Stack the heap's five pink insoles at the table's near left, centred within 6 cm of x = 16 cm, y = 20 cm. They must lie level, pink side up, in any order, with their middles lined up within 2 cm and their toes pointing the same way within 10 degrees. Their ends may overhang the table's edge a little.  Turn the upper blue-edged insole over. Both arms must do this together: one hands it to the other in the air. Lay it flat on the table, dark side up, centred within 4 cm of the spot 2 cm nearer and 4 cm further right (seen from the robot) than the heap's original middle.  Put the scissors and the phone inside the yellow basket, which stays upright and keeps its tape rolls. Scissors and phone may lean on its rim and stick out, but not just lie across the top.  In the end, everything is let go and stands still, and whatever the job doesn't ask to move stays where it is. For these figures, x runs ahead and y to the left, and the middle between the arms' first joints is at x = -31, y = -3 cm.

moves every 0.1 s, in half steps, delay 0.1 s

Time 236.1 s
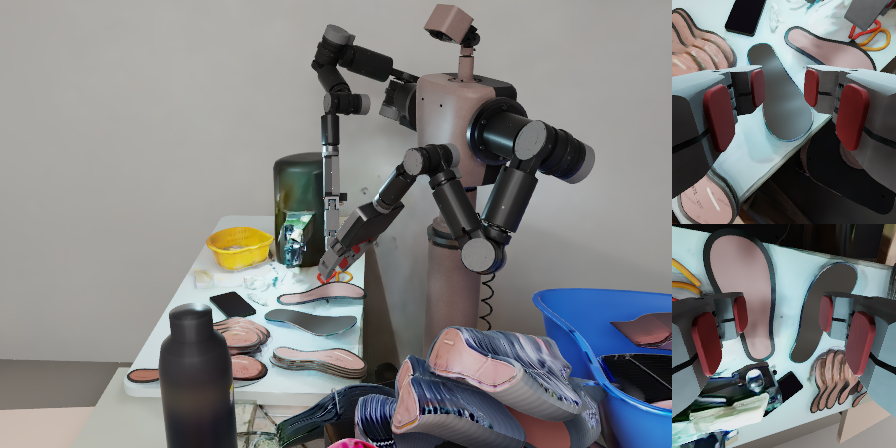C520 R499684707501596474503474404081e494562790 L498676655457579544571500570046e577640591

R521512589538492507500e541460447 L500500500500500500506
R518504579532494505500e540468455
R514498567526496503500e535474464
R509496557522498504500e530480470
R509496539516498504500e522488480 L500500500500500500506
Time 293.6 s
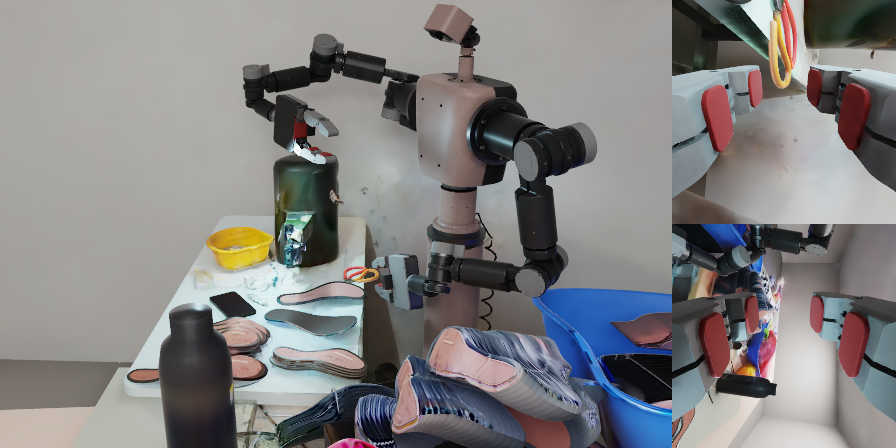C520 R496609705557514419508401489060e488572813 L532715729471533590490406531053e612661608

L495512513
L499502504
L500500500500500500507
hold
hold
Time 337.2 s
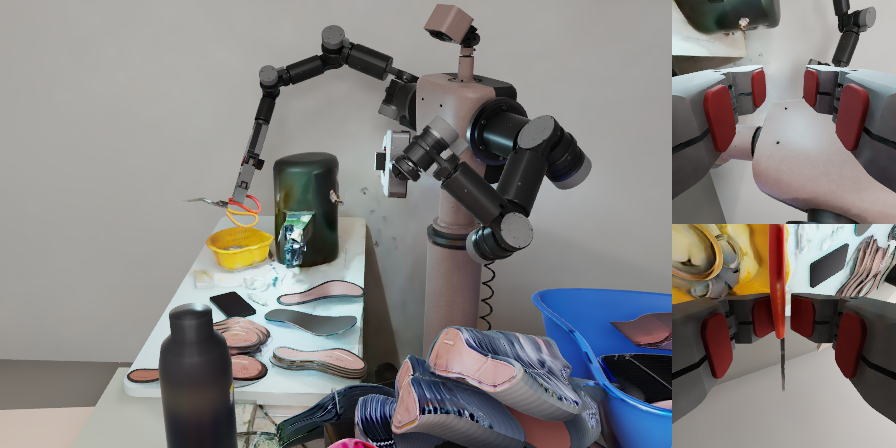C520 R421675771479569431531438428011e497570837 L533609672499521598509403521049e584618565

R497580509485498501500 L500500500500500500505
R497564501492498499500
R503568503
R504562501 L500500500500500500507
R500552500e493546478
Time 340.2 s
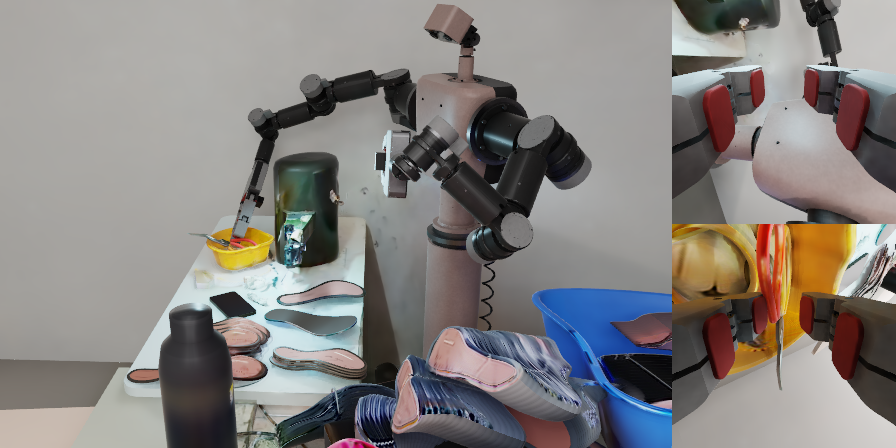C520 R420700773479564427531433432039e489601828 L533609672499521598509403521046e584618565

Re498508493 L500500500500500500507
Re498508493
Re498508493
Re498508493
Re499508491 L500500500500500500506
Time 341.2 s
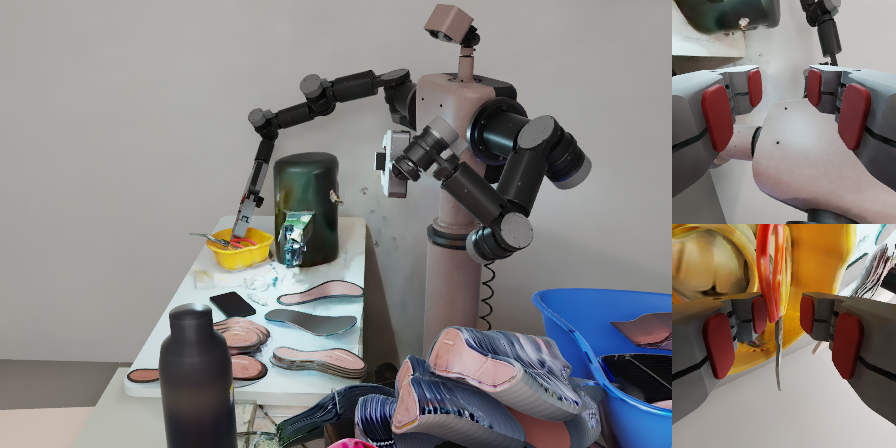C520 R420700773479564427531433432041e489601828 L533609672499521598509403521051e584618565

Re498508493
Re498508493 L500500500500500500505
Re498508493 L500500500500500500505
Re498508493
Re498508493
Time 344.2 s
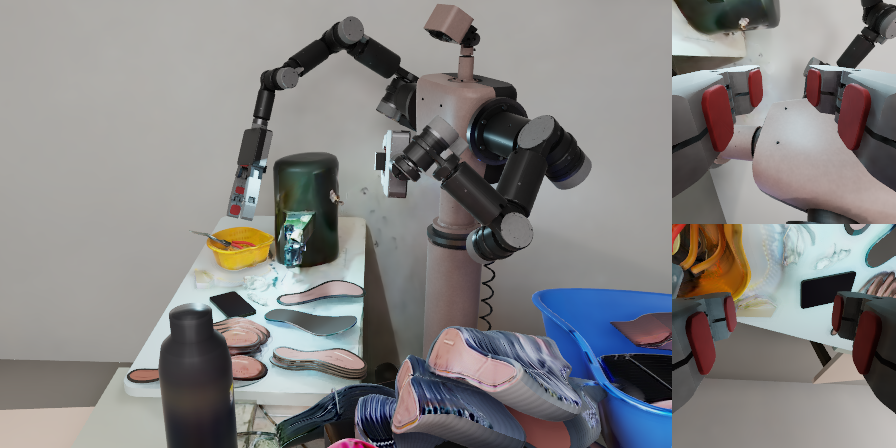C520 R430671733476591466546479413106e503548792 L533609672499521598509403521053e584618565

R540522389517486519500
R535518398515486518500
R534518408515486518500 L500500500500500500506
R524528434510490512500e532524437
R517536459506494507500e509526465
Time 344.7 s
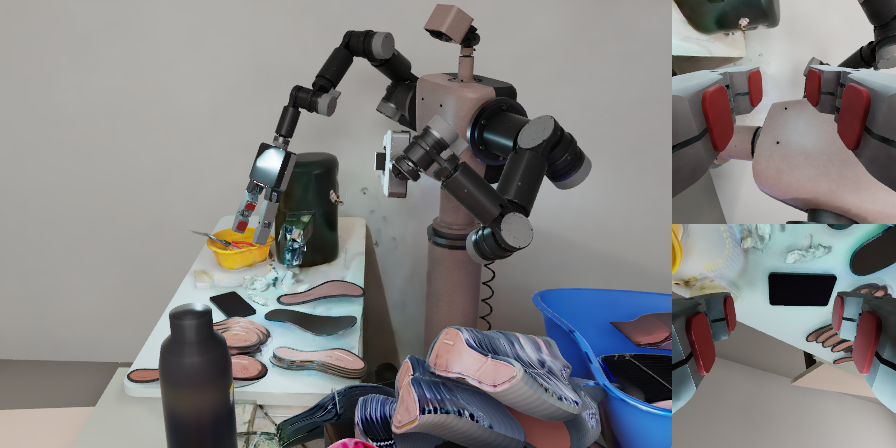C520 R439676708465590474556498418106e515549766 L533609672499521598509403521048e584618565

R509538482
R503540497 L500500500500500500506
R499522502
R499506504
hold
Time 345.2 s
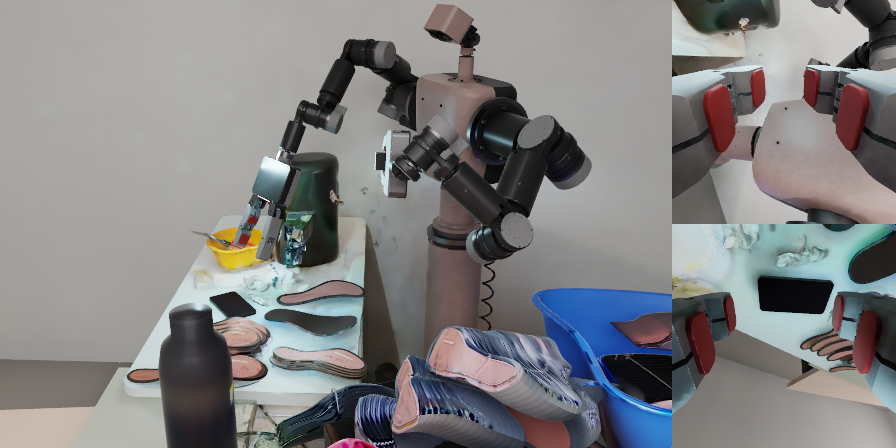C520 R440683706465590475557499418106e515554761 L533609672499521598509403521048e584618565

L500500500500500500506
hold
hold
L500500500500500500505
hold
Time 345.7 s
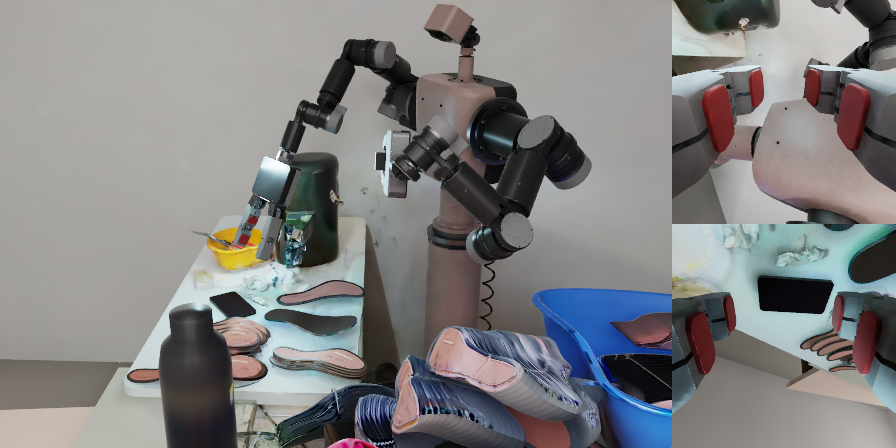C520 R440683706465590475557499418106e515554761 L533609672499521598509403521052e584618565

hold
hold
L500500500500500500505
hold
hold
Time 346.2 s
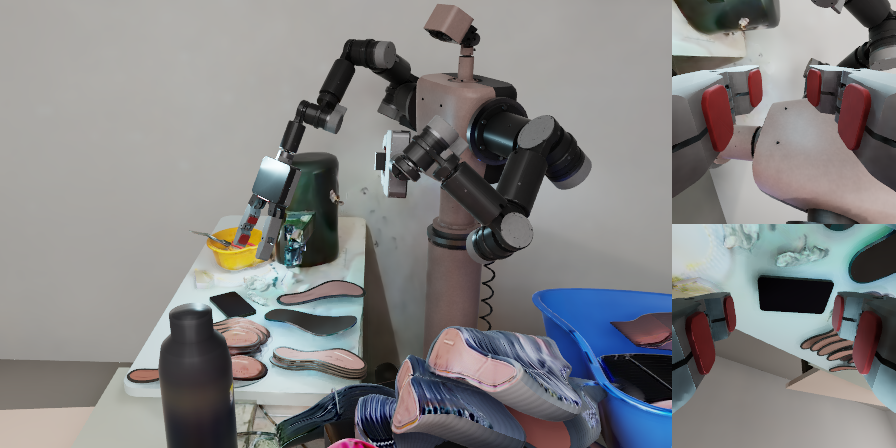C520 R440683706465590475557499418106e515554761 L533609672499521598509403521049e584618565

hold
L500500500500500500507
L500500500500500500505
hold
hold
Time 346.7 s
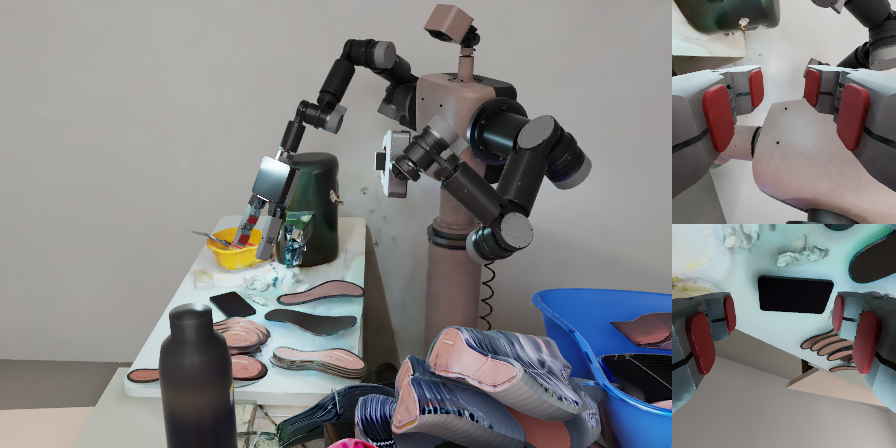C520 R440683706465590475557499418106e515554761 L533609672499521598509403521046e584618565

L500500500500500500506
hold
hold
hold
L500500500500500500506
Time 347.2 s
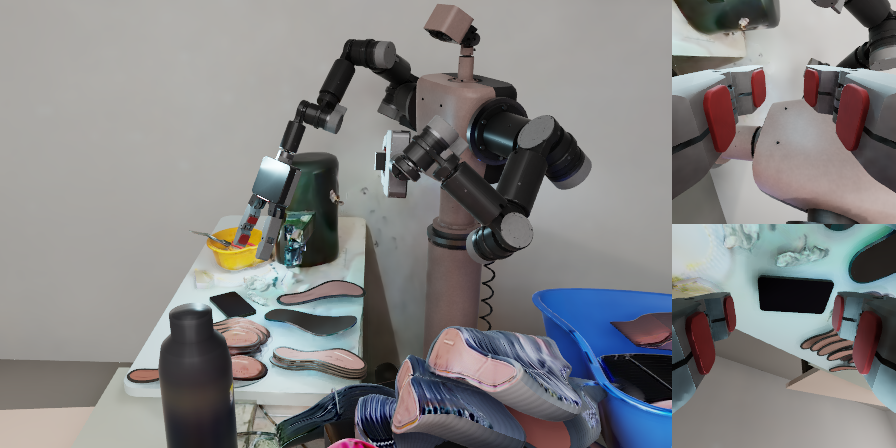C520 R440683706465590475557499418106e515554761 L533609672499521598509403521053e584618565

hold
hold
hold
L500500500500500500506
hold
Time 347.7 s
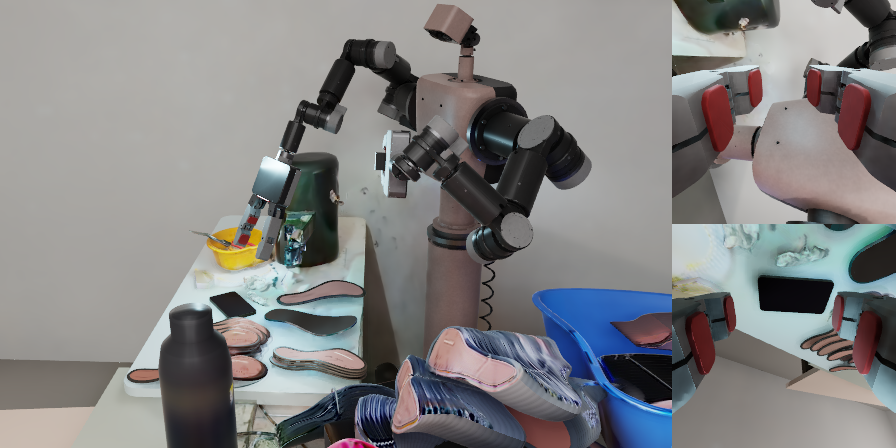C520 R440683706465590475557499418106e515554761 L533609672499521598509403521051e584618565

hold
L500500500500500500506
hold
hold
hold
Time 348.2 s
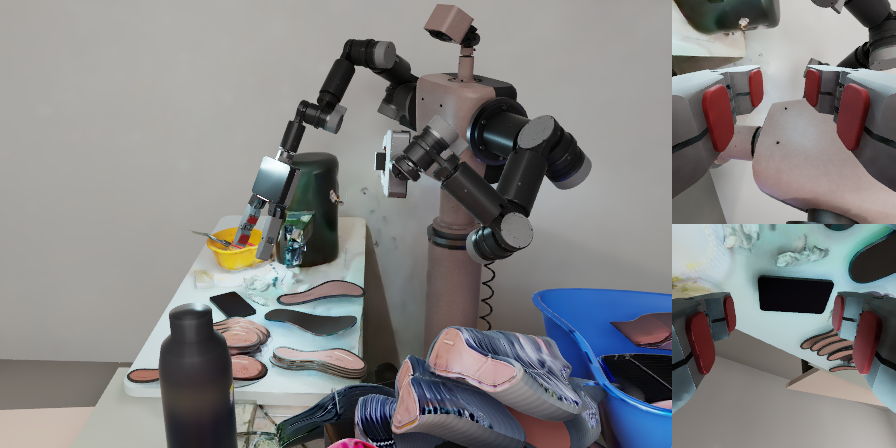C520 R440683706465590475557499418106e515554761 L533609672499521598509403521046e584618565

L500500500500500500506
hold
hold
hold
L500500500500500500507
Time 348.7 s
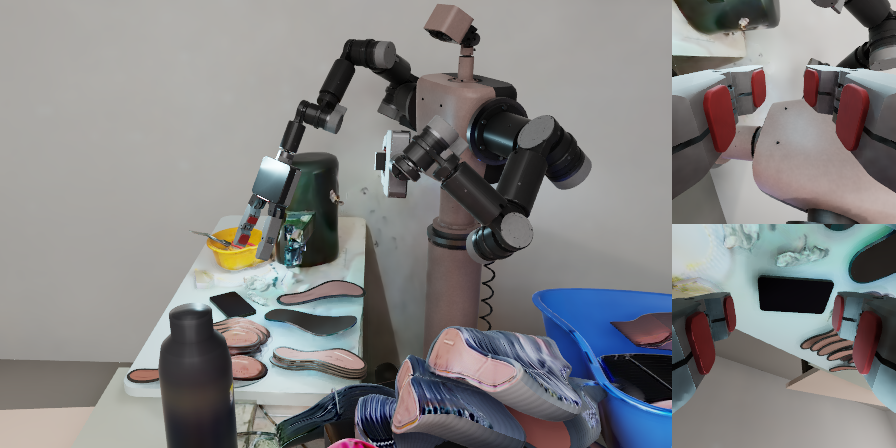C520 R440683706465590475557499418106e515554761 L533609672499521598509403521053e584618565

hold
hold
hold
L500500500500500500506
hold
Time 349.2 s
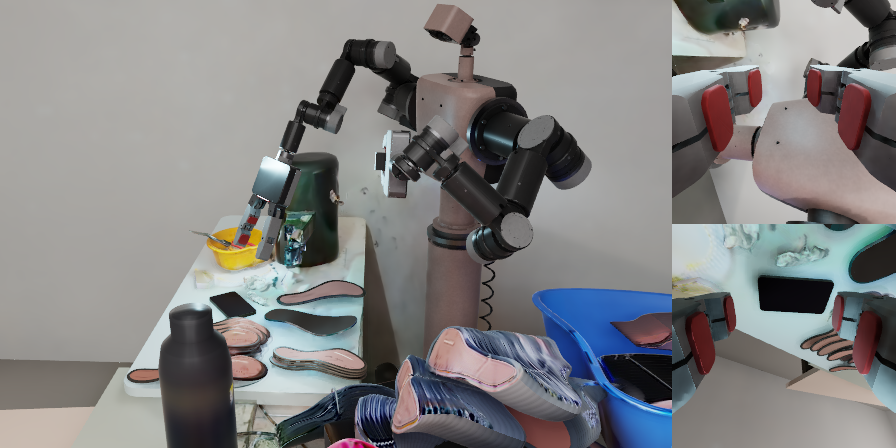C520 R440683706465590475557499418106e515554761 L533609672499521598509403521052e584618565

hold
hold
L500500500500500500505
hold
hold
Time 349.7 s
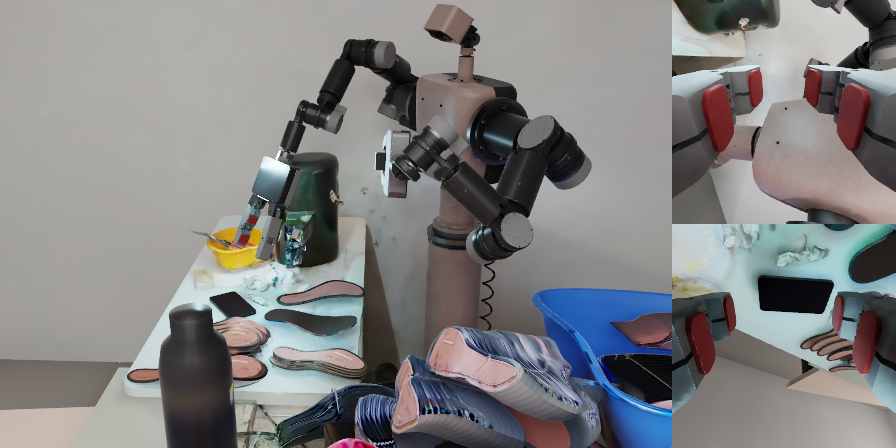C520 R440683706465590475557499418106e515554761 L533609672499521598509403521046e584618565

hold
L500500500500500500505
hold
hold
L500500500500500500507
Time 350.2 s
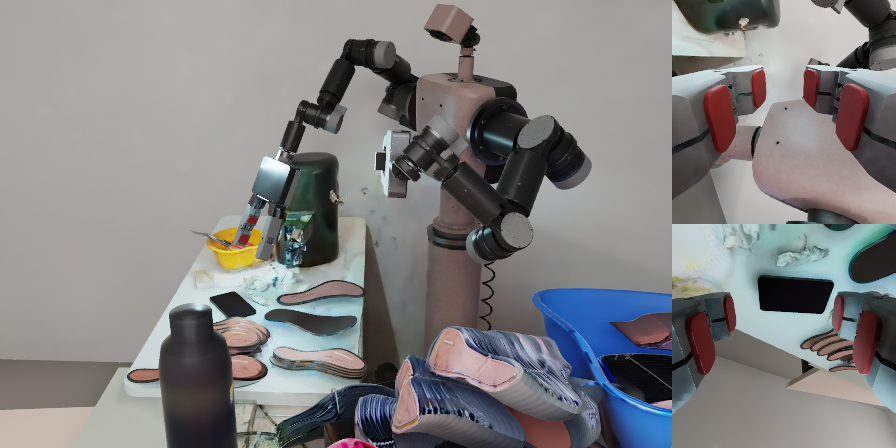C520 R440683706465590475557499418106e515554761 L533609672499521598509403521053e584618565

hold
hold
hold
L500500500500500500507
hold
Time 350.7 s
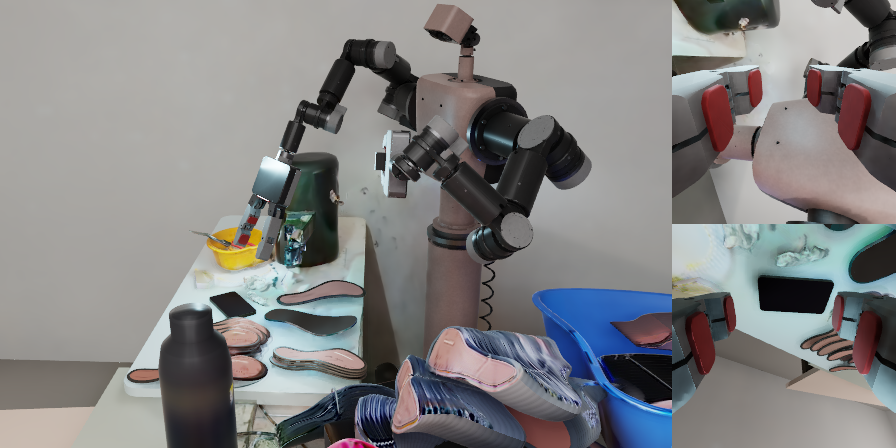C520 R440683706465590475557499418106e515554761 L533609672499521598509403521052e584618565

hold
hold
L500500500500500500506
hold
hold
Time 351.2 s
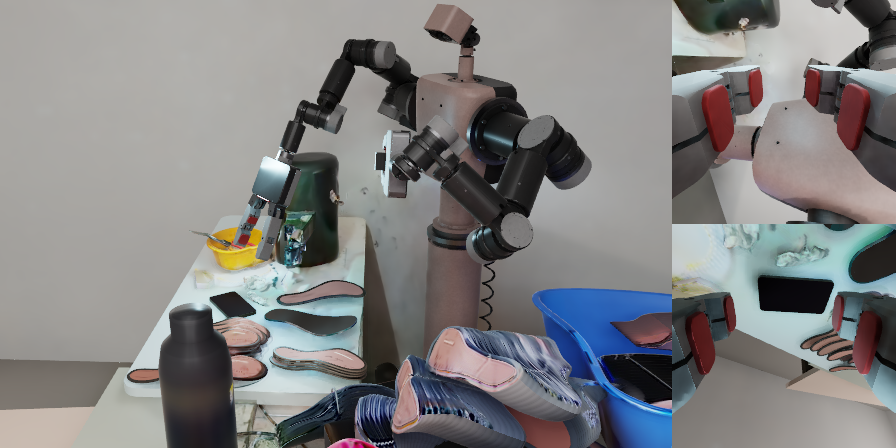C520 R440683706465590475557499418106e515554761 L533609672499521598509403521047e584618565

L500500500500500500505
L500500500500500500505
hold
hold
L500500500500500500507
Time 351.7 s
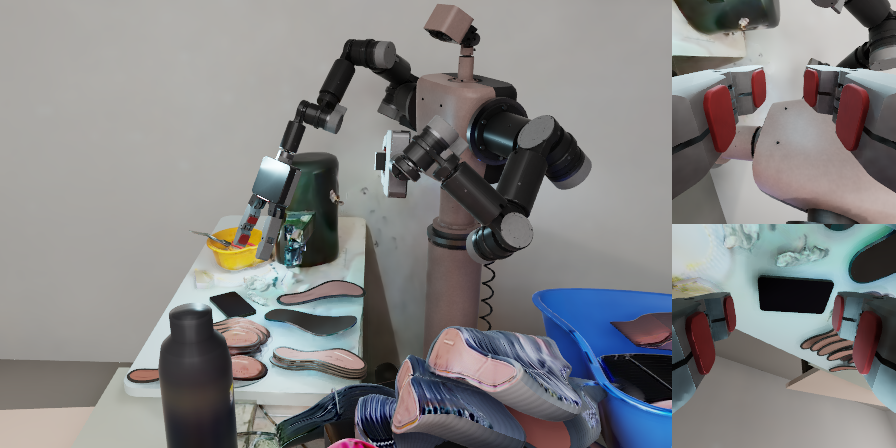C520 R440683706465590475557499418106e515554761 L533609672499521598509403521052e584618565

hold
hold
hold
L500500500500500500506
hold
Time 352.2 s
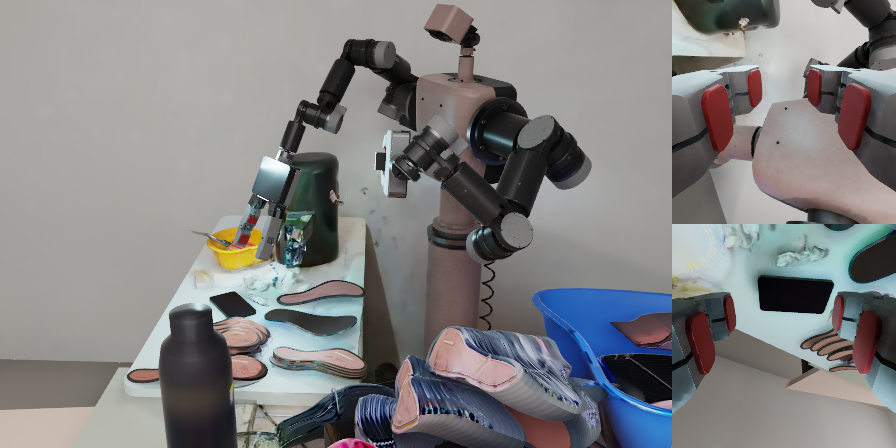C520 R440683706465590475557499418106e515554761 L533609672499521598509403521053e584618565

hold
hold
L500500500501500498505
hold
hold
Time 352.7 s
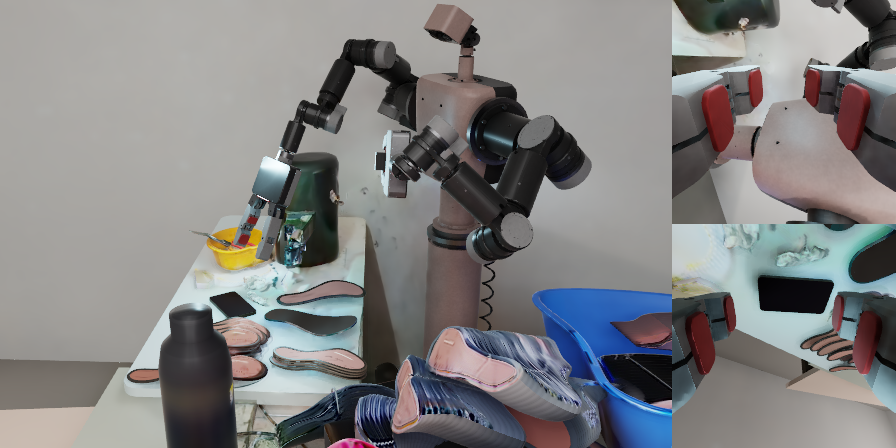C520 R440683706465590475557499418106e515554761 L533609672499521598509403521046e584618565

L500500500500500500505
L500500500500500500505
hold
hold
L500500500500500500506
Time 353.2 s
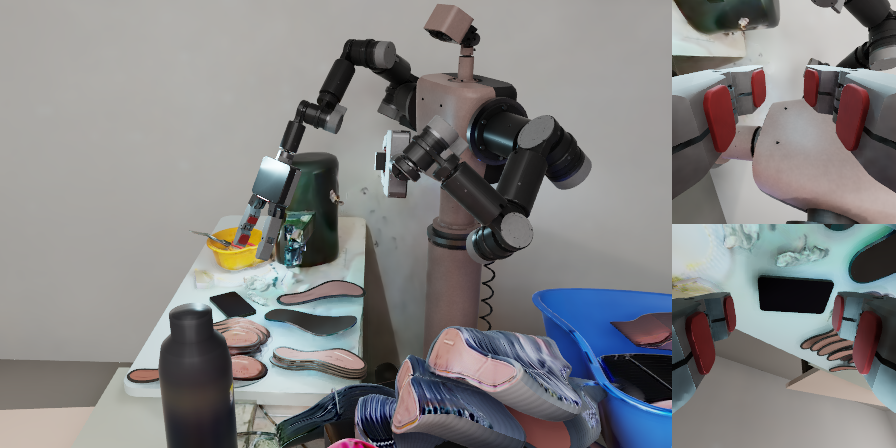C520 R440683706465590475557499418106e515554761 L533609672499521598509403521052e584618565

hold
hold
hold
L500500500500500500507
hold
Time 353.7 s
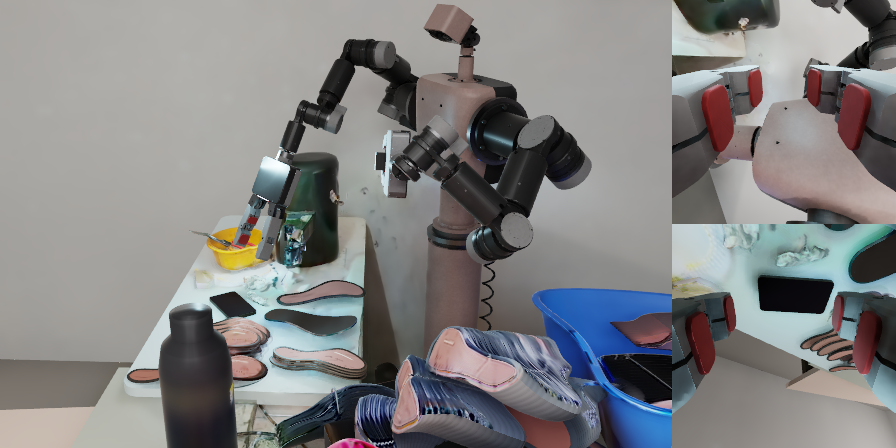C520 R440683706465590475557499418106e515554761 L533609672499521598509403521052e584618565

hold
hold
L500500500500500500506
hold
hold
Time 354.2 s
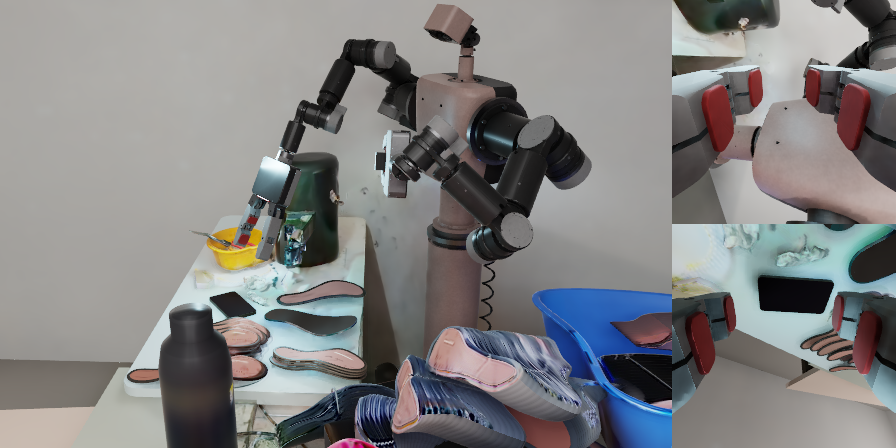C520 R440683706465590475557499418106e515554761 L533609672499521598509403521047e584618565

hold
L500500500500500500506
hold
hold
L500500500500500500505
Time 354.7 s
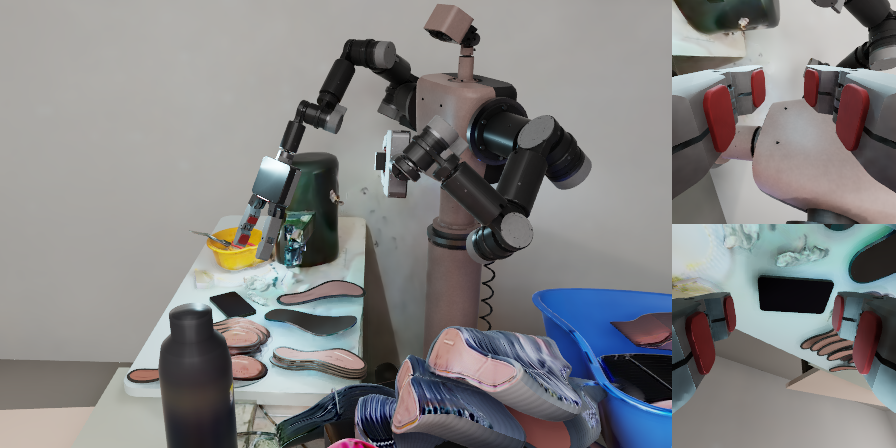C520 R440683706465590475557499418106e515554761 L533609672499521598509403521049e584618565

L500500500500500500505
hold
hold
L500500500500500500506
L500500500500500500505
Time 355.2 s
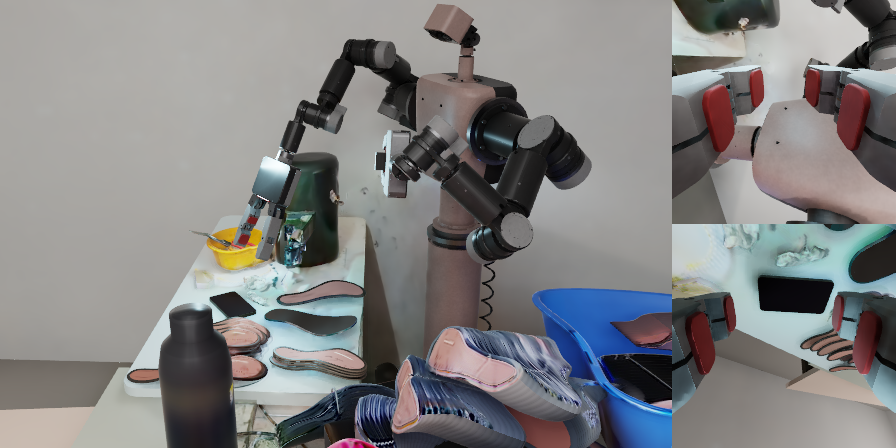C520 R440683706465590475557499418106e515554761 L533609672499521598509403521053e584618565

hold
hold
L500500500500500500506
hold
hold
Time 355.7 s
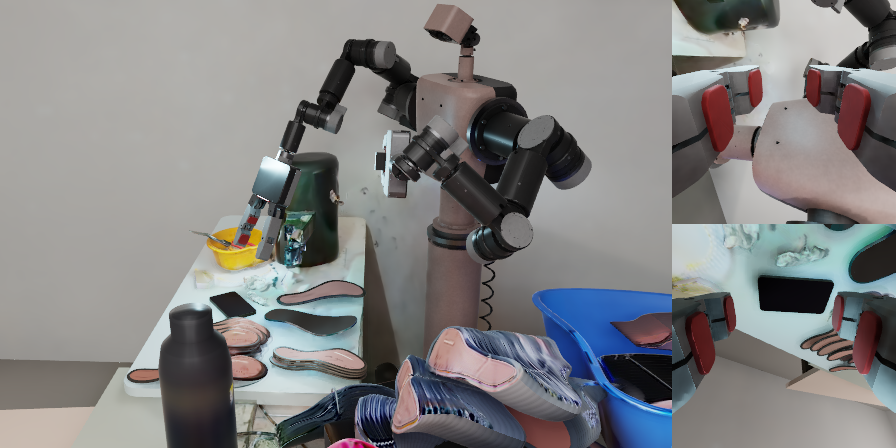C520 R440683706465590475557499418106e515554761 L533609672499521598509403521047e584618565

hold
L500500500500500500506
hold
hold
hold
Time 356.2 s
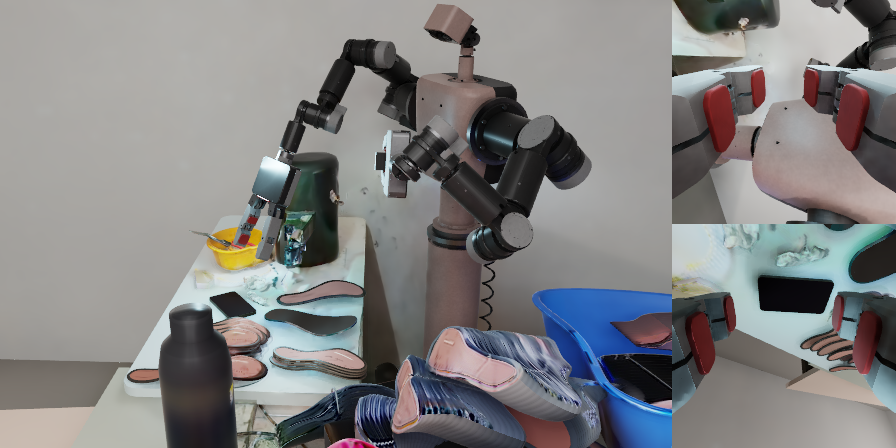C520 R440683706465590475557499418106e515554761 L533609672499521598509403521048e584618565

L500500500500500500505
hold
hold
L500500500500500500506
L500500500500500500505
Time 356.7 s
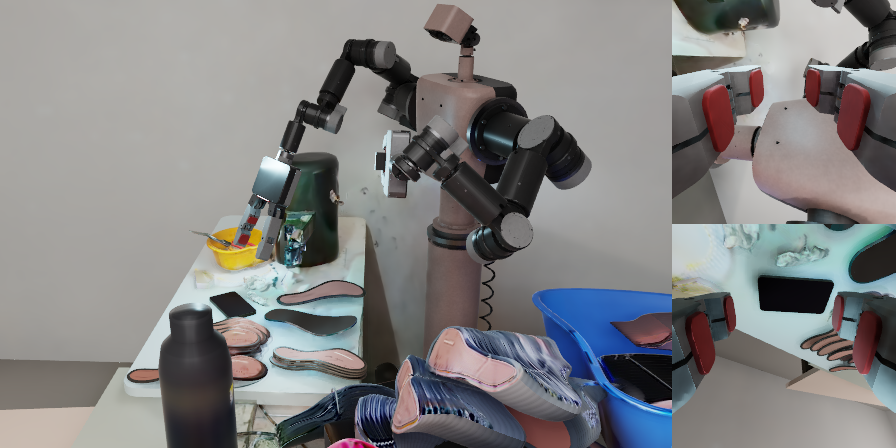C520 R440683706465590475557499418106e515554761 L533609672499521598509403521053e584618565

hold
hold
L500500500500500500506
hold
hold
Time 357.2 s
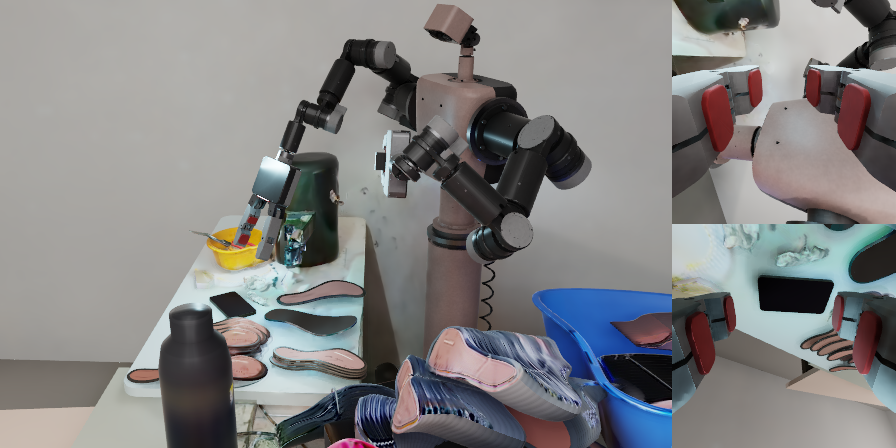C520 R440683706465590475557499418106e515554761 L533609672499521598509403521049e584618565

hold
L500500500500500500507
hold
hold
hold
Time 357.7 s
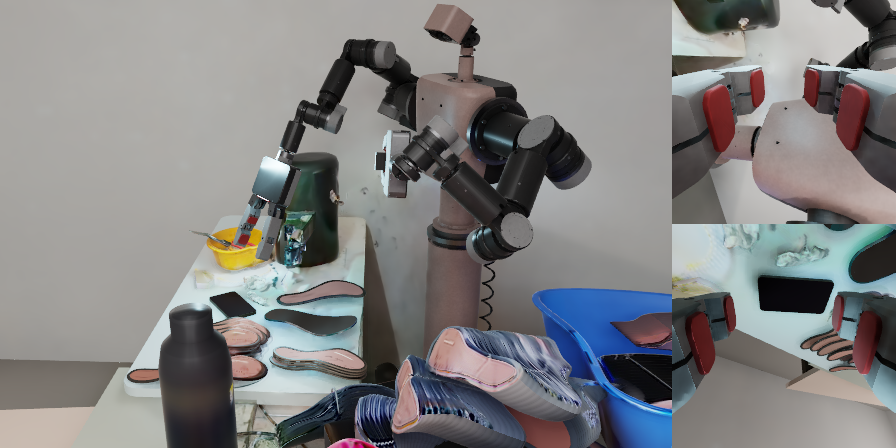C520 R440683706465590475557499418106e515554761 L533609672499521598509403521046e584618565

L500500500500500500507
hold
hold
hold
L500500500500500500506
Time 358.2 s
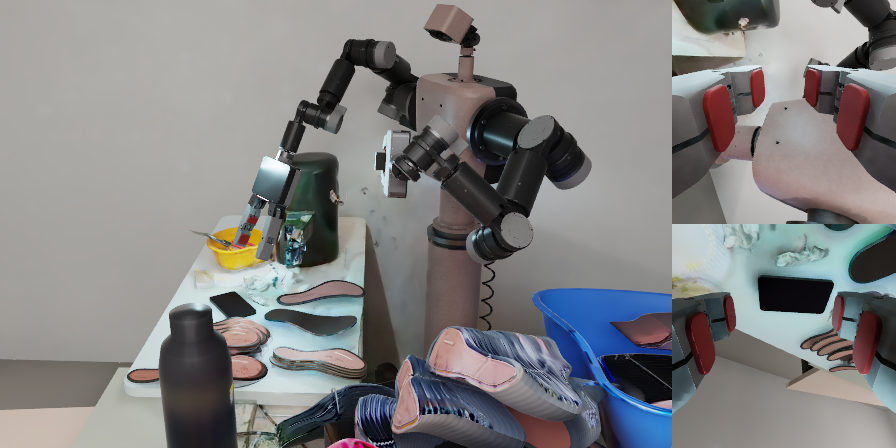C520 R440683706465590475557499418106e515554761 L533609672499521598509403521053e584618565

hold
hold
L500500500500500500505
hold
hold
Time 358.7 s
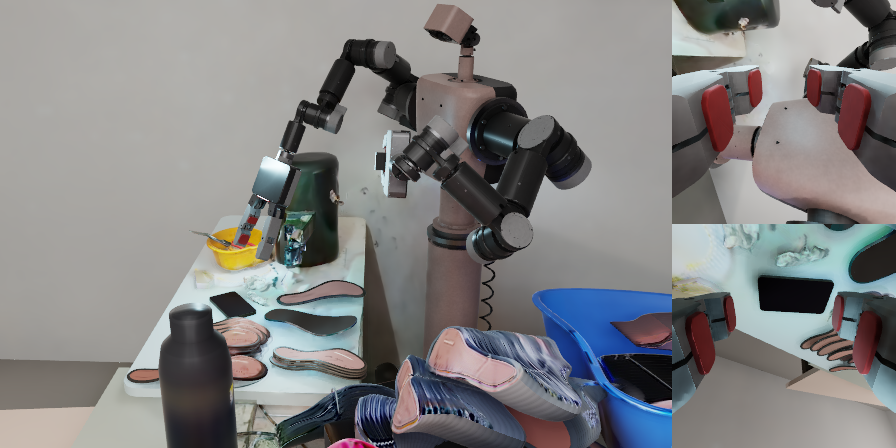C520 R440683706465590475557499418106e515554761 L533609672499521598509403521050e584618565

hold
L500500500500500500506
hold
hold
hold
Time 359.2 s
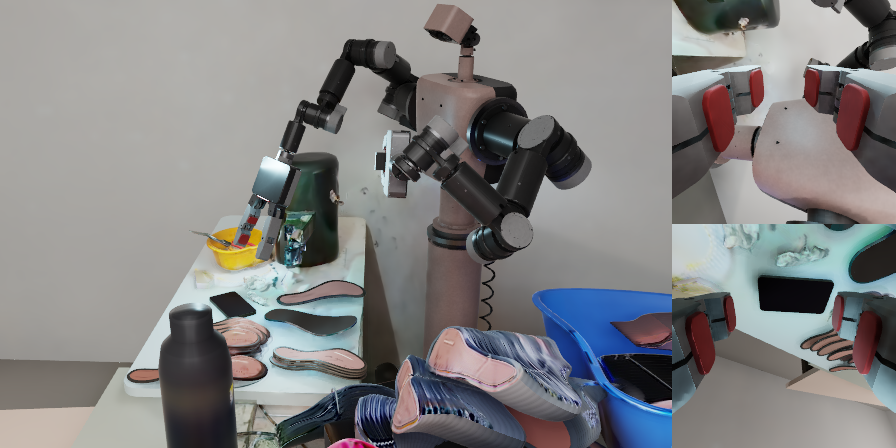C520 R440683706465590475557499418106e515554761 L533609672499521598509403521046e584618565

L500500500500500500507
hold
hold
hold
L500500500500500500506
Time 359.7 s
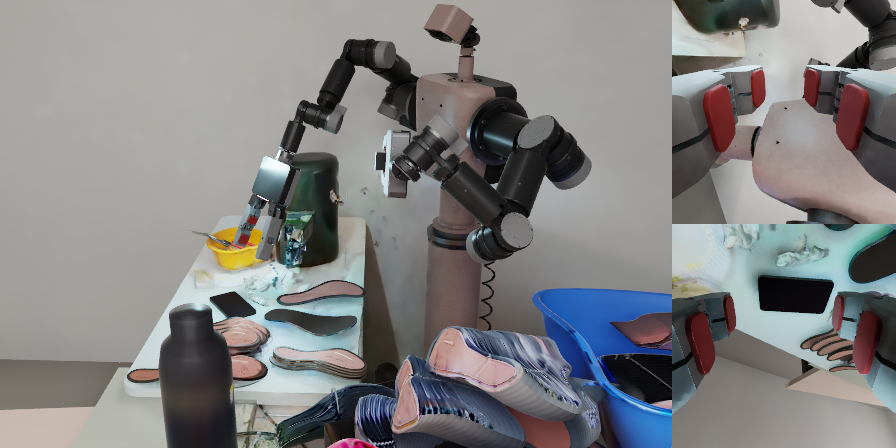C520 R440683706465590475557499418106e515554761 L533609672499521598509403521054e584618565

hold
hold
hold
L500500500500500500505
hold
